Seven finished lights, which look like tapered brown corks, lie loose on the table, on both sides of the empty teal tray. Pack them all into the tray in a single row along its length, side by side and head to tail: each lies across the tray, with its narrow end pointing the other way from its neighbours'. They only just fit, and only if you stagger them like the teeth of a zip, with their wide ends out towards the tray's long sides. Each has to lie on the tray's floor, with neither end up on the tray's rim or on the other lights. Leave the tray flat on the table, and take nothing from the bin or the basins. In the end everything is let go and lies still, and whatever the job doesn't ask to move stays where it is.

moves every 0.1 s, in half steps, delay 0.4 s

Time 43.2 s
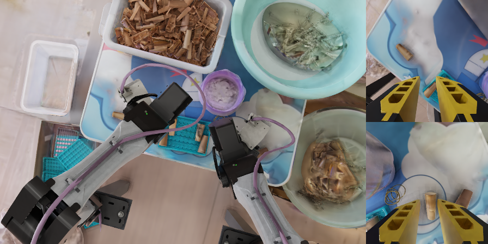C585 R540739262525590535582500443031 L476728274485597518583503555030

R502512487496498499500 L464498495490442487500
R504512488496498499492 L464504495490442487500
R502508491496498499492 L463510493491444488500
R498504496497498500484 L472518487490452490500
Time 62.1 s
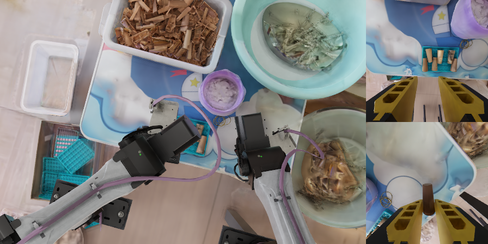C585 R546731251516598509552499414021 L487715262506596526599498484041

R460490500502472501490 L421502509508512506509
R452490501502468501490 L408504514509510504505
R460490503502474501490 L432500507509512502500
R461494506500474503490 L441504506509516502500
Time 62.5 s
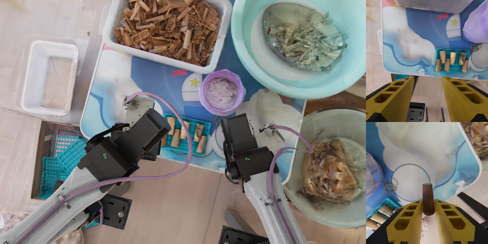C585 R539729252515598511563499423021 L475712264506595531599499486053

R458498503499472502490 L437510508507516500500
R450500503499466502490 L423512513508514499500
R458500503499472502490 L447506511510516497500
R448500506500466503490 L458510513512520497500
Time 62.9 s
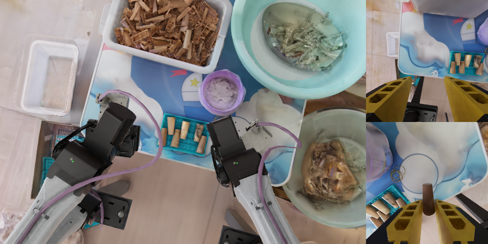C585 R533728252513598514574500432021 L461711267503594535599501488059

R436502510500460503490 L458518516512522497500
R442502507501466506490 L466516515512518497500
R444504508501468506490 L489508514511518498500
R447504508501470506490 L512498514511520498500
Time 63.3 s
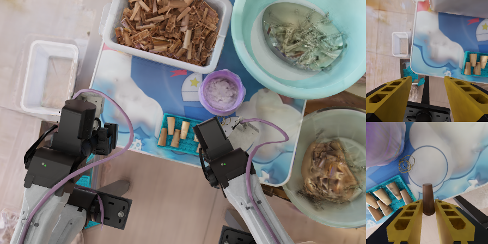C585 R527728252512598515583498444021 L448712268502593537599502490059

R444506508501470506490 L514498511510516497500
R447506508501474506490 L511500508510512497500
R462502507502482507490 L510500507508508496500
R468504506502486507490 L508500506507506498500
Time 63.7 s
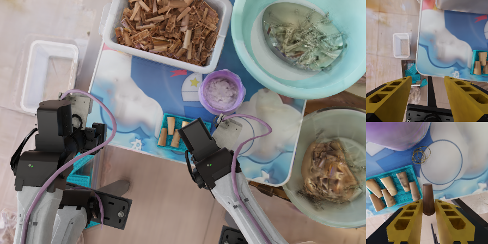C585 R520729253510598516591497459021 L442714269503593538599501487059

R472506504500486507490 L504500505
R469508505500486507490 L502500504
R469510505500486507490
R466508505502486507490
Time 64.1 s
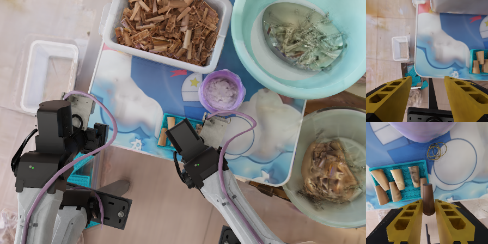C585 R514730253509598518595497470021 L443714269506592540598501483059

R466508505502488507490
R472504504501490506490
R479502505501494506490
R484500505500496507490
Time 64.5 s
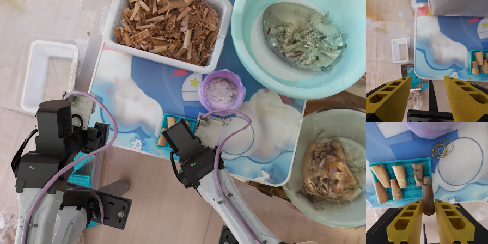C585 R512731253508598517597497475021 L443714270507591541598501481059

R485498504500496507490
R486498502500496507490
R486500502501498506490
R489500502
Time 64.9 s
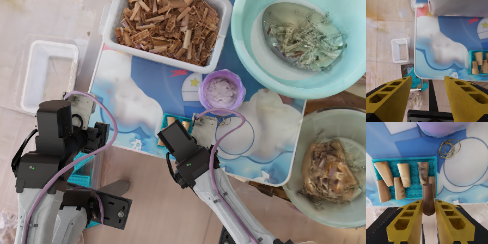C585 R510732253507598517598497479021 L443714270507591541598501481059

R492500501
R494500501
hold
hold
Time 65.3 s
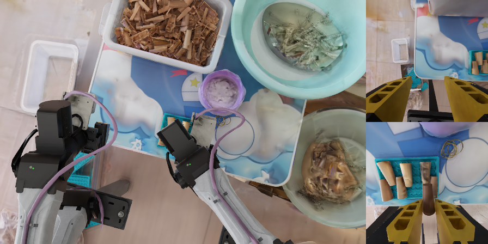C585 R509732254506598518598498480021 L443714270507591541598501481059

hold
hold
hold
R488510513500504500490
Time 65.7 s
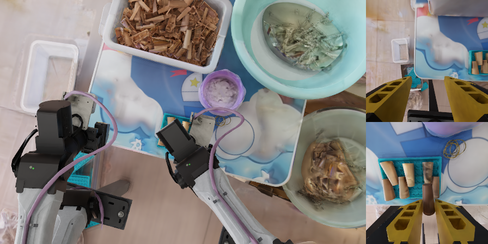C585 R508732254504598518598499480021 L443714270507591541598501481059

R473518527500510500490
R474530525500508500490
R484536515502508501490
R498532506502506501490
R503528500
R506522495
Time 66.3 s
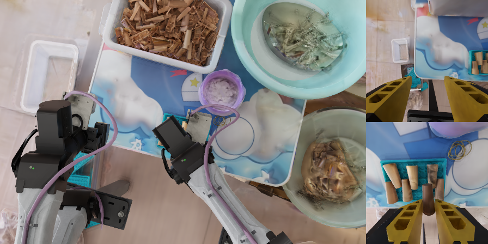C585 R506734256504598517598499479021 L443714270507591541598501481059

R509518492
R509512492
R510512490
R510512490
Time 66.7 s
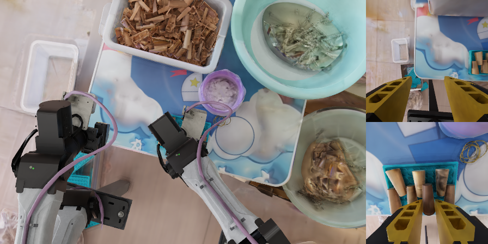C585 R503738258504598518598500478021 L443714270507591541598501481059

R510512490
R510512490497502498514
R509512492497502498507
R505506494
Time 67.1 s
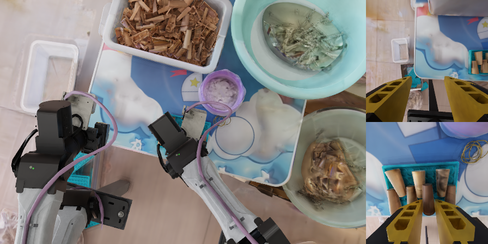C585 R503738259503598519597501478021 L443714270507591541598501481059

hold
hold
hold
hold
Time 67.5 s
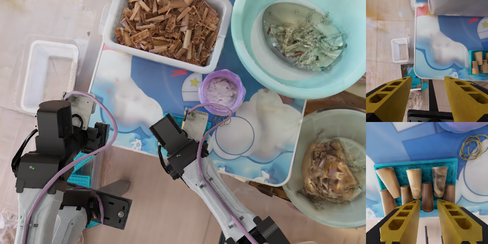C585 R504740257505598518597500477029 L443714270507591541598501481059

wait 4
R500486503
R500476503
R499456502
R498436503
R496420505513498500513
R499410504524496498513
R510414493532494494527
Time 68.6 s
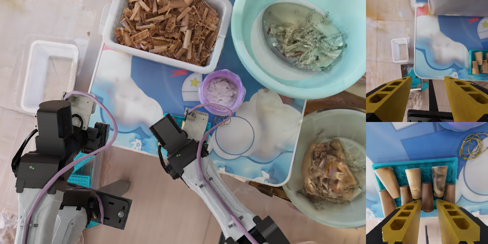C585 R505739257505598517597499476027 L443714270507591541598501481059

R522422487540494490520
R530454487531498488511
R528480493526500489500
R519496504520502493500
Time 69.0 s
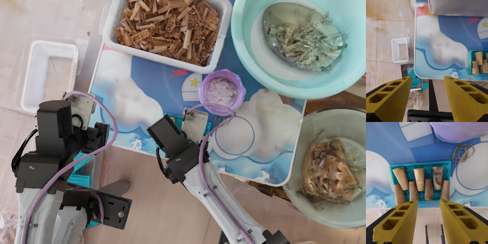C585 R503730257504598522598501478044 L443714270507591541598501481059

R515502504519502494500
R508494509520502497500
R503486512518502499500
R501482516517502500500
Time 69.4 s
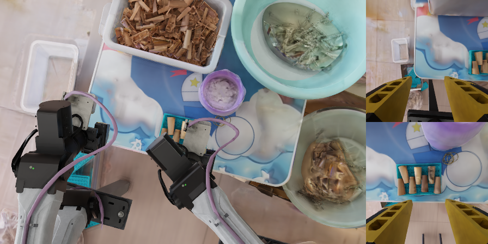C585 R506725253507594533598499481060 L443714270507591541598501481059

R500482513514500501500
R502482511512500501500
R502482511510500500500
R502482511510500500500
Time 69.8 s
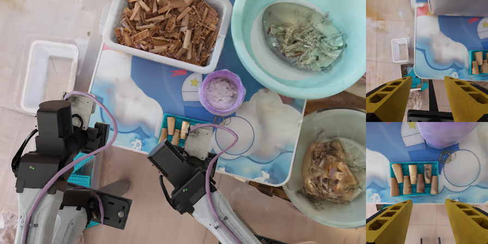C585 R508727252509593536598498481060 L443714270507591541598501481059

R501484508508500499500
R501490506506500499500
R500494503
hold
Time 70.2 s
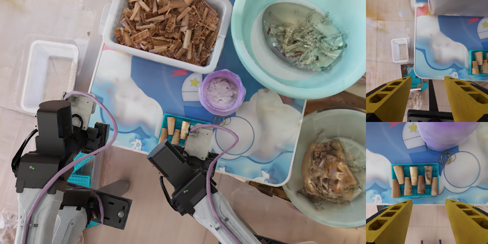C585 R508727253509592538598499480060 L443714270507591541598501481059

hold
hold
hold
hold
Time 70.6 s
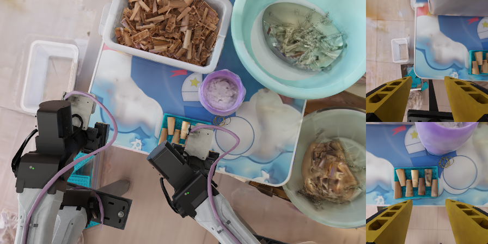C585 R508725254509591541598499480060 L443714270507591541598501481059

hold
hold
hold
hold
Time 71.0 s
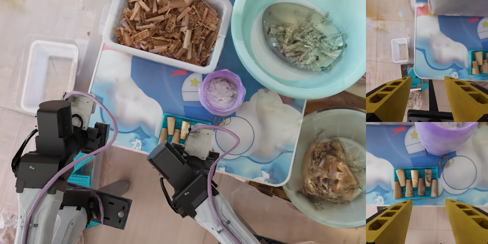C585 R508725254509591541598499480060 L443714270507591541598501481059

hold
hold
hold
hold
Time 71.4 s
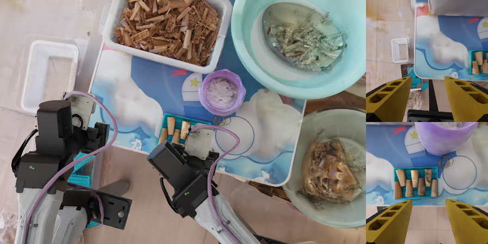C585 R508725254509591541598499480060 L443714270507591541598501481059

done
